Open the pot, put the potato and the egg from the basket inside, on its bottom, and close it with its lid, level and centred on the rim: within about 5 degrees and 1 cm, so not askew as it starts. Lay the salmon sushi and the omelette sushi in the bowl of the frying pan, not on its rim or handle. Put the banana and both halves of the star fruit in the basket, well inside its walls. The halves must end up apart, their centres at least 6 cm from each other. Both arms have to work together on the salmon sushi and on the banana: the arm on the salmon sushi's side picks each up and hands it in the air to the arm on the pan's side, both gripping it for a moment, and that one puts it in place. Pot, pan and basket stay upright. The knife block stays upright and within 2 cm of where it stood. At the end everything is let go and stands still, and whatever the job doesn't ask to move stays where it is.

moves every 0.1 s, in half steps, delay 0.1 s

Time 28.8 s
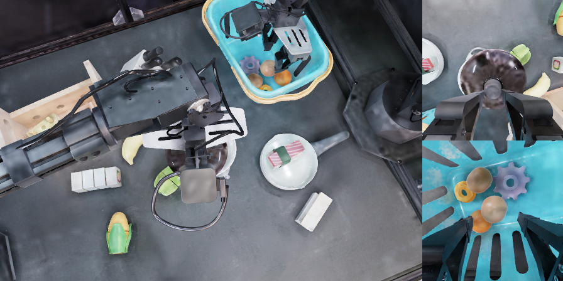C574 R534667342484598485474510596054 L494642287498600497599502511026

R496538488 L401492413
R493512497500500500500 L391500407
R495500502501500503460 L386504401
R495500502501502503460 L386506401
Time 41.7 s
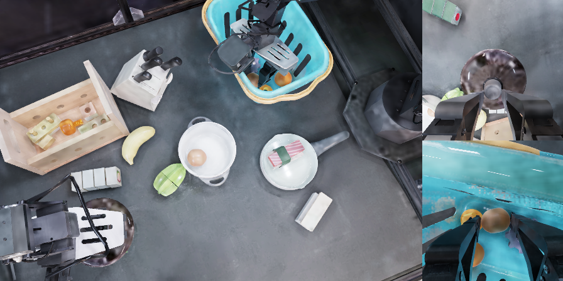C574 R524672333485595472434512574035 L454642252500600500599500510026

R507500498 L498504499
R505500498 L498504499
R507502498 L496504499
R504500500 L496504499
R507502498 L498504499
R505500498
R506500496
R505500498
R505500498 L497504501
R506500496
R507502498
R505500498
R506500496
R506500496
R506500496
R505500498
R505502498
R506502496
R505500498
R506502496
R505500498
R505500498
R505500498
R505502498
R505500498
R505500498
R505502498
R507480503
R511462511
R514422525
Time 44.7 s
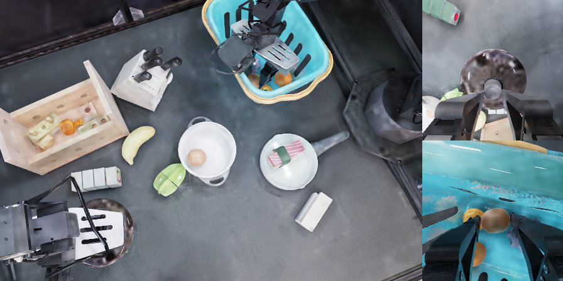C574 R525671332486595471433513573035 L454643252499600500600501510026

R514388540
R516366545
R516358545
R502372518507506498490
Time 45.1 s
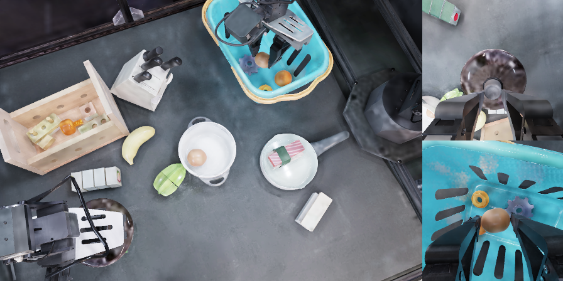C574 R528653338487595470433514573035 L454643252499600500600501510026

R488388493509508493490
R463424447515510489490
R443448411519510486490
R428470388521510485490
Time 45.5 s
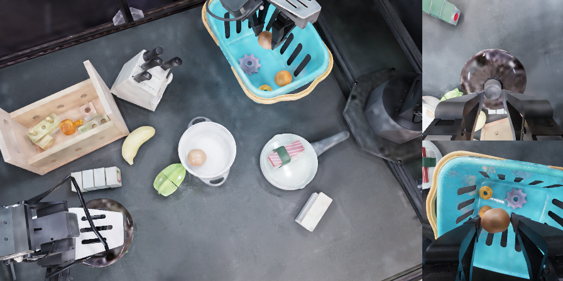C574 R525637335491597477441513579035 L454643252499600500600501510026

R425482380522510483490
R422490381522512483490
R422492381522514483490
R425502386523514485490
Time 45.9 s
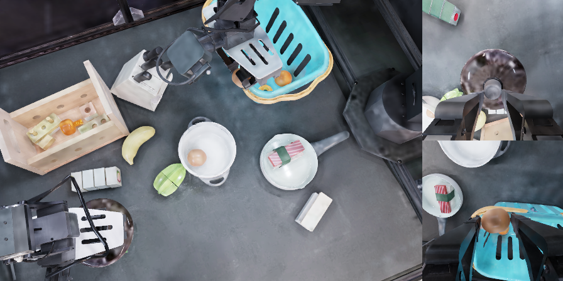C574 R512635313502599490450509586035 L454643252499600500600501510026

R428510390523514485490
R447538410519510490490
R464566434516508493490
R483598467509504499490
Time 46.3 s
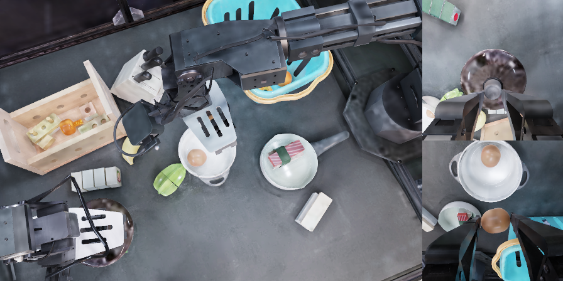C574 R501641294512599502457503590035 L454643252499600500600501510026

R497620492
R509620506
R515612506
R516584508500502500490
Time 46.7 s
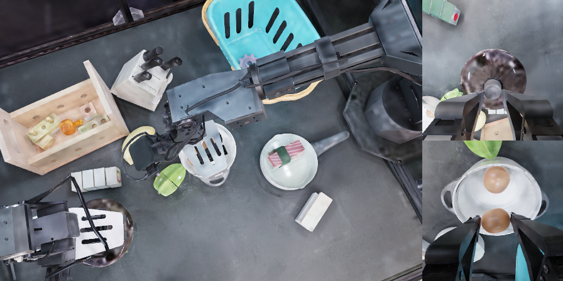C574 R501662291512599505458501591035 L454643252499600500600501510026

R517564507501502498490
R509530506
R499506504501502503490
R497496503501502503514
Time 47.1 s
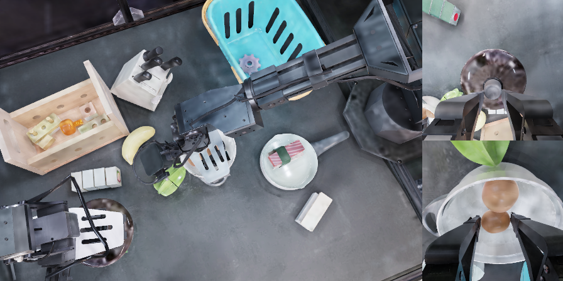C574 R502672292513599505459501591035 L454643252499600500600501510026

R499494504501500503510
R499494504499500502507
R499494504
R499494504
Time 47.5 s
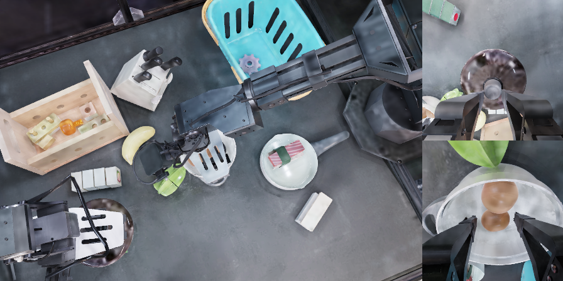C574 R502672292512599505459501591044 L454643252499600500600501510026

R499494504
R497474503
R495454502
R491434501502502507500
R490418498502504512500
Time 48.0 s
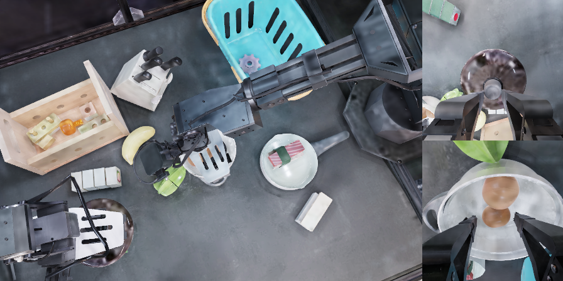C574 R503670292515599505459501591044 L454643252499600500600501510026

R498420493507514531500
R513434488510522545500
R531448482512530561507
R543458478512534567507
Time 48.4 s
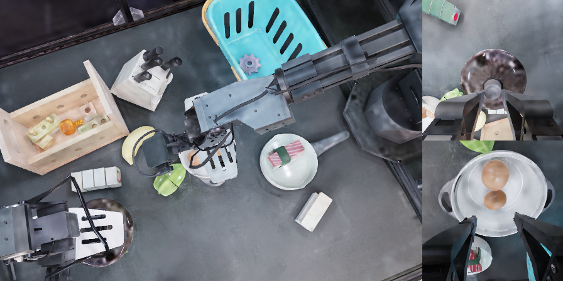C574 R504660291498599510472490595045 L454643252499600500600501510026

R544464481510530568507
R540468486507524563500
R536474491505522558505 L518496509
R533476492504518555500 L532492521
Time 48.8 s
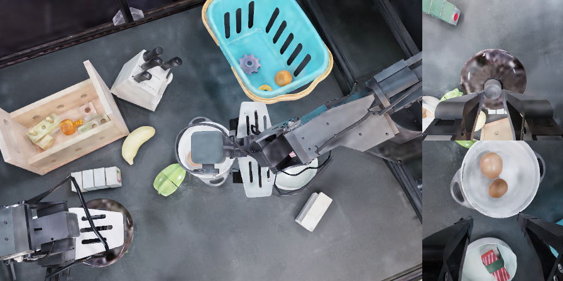C574 R512655288464591520501479598054 L454643252499600500600501510026

R532478491502514550500 L566484545
R530478490502512550500 L589478563
R529480492502514550505 L607474577
R532480491502512550505 L614470582
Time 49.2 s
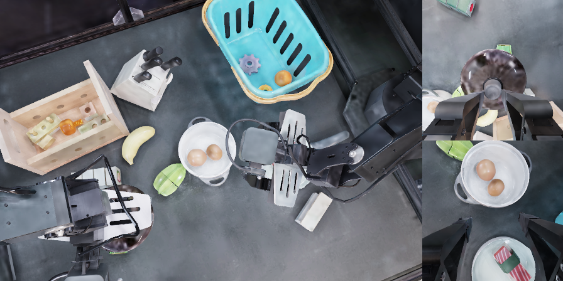C574 R518652285440576525522485596057 L465641260498600500600502509026

R531480493500510549505 L617470581
R528480494501510548500 L615468580
R524488499503506536500 L606468574
R520500504507502526500 L598468569
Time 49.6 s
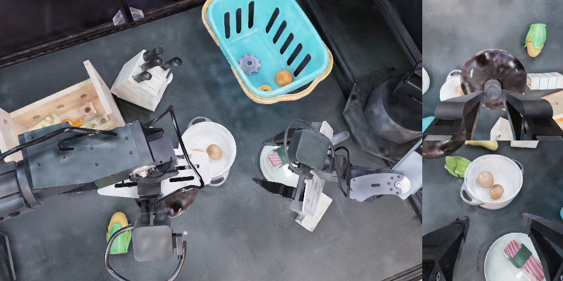C574 R524648283424558529534496594063 L484638274497600500600503510026

R509498506505500515500 L582474560
R499490504503500510500 L566480552
R497492503 L544500546
R496494505 L528520543
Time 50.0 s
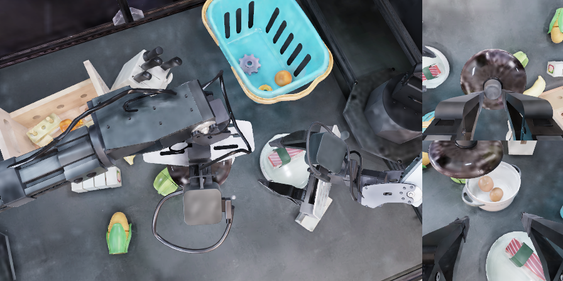C574 R525648283420551531535499594063 L497637283497600499599503510026

R498496506 L513528537502500494490
R499496504 L504526527502500494490
R499496504 L500510517
R498498506 L500500506
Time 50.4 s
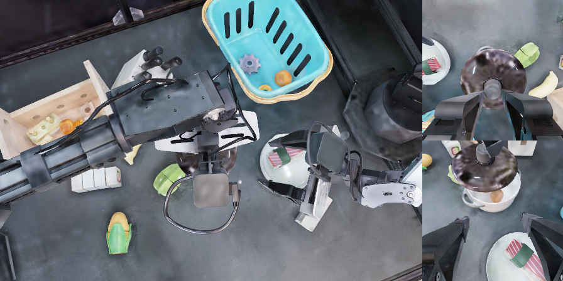C574 R525648283419551531535500594063 L500644289498600500600502510026

R498496506 L500492504
R499498504 L499492504
R499496504 L499490504
R499496504 L499488504
R498496506 L499488502
R498498506 L499488504
R499498504 L499488504
R499496504 L501486503
R498498506 L499488502
R500498506 L499488504
R499496504 L501486503
R499496504 L499488504
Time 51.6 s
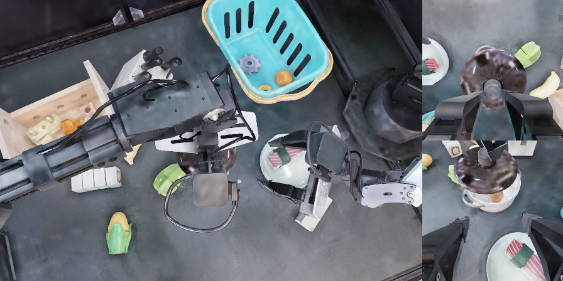C574 R525647283419551531535500594063 L499644289498600500600502509026

R498496506 L499486504
R500498504 L501488503
R499498504 L499488504
R500498506 L499488502
R499496504 L499488504
R499498504 L500486504
R500498506 L499486502
R499498504 L499490502
R499498504 L502488501
R500498504 L500488500
R500498504 L500488500
R504498501507494492500 L502496507
R510500496511490483500 L503502510
R521502485516482470500 L500516515
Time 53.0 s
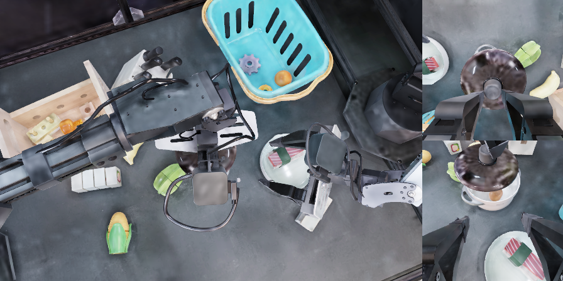C574 R526648283421554530532494595063 L499644290498600500600502509026

R527500476520476461500 L500524515
R534502468521468452500 L500530511
R537502465519464447500 L501532509
R540502464516460444500 L500530504
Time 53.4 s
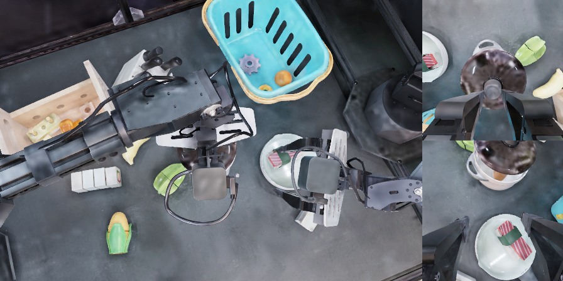C574 R533650277435572525506472596063 L500648292499600500600501509026

R539502466513458445500 L499528502
R542504465511454444495 L500522500
R543502463507452445495 L500518500
R543504461503448443500 L500512500
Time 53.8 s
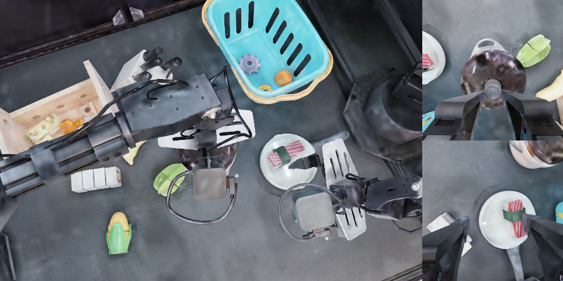C574 R542652270459589517464467587059 L500651292499600500600501510026

R546506460501446444500 L499510502
R543506463495446447500 L500508500
R542504465492448450500 L499508502
R526502472491462464500 L497504501
